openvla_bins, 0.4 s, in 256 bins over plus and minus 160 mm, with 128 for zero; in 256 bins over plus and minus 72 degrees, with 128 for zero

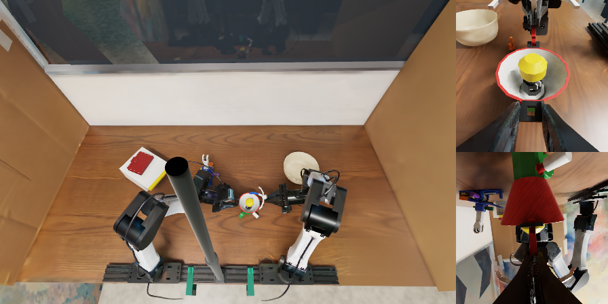R 155 194 920, -94 15 30, -5 83 -56, 6. L 30 211 956, 91 25 33, -2 83 -55, 20. Camera 1017, -1 -55 -83

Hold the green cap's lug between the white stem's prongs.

125 129 129 127 136 123 0 128 128 128 128 128 128 0
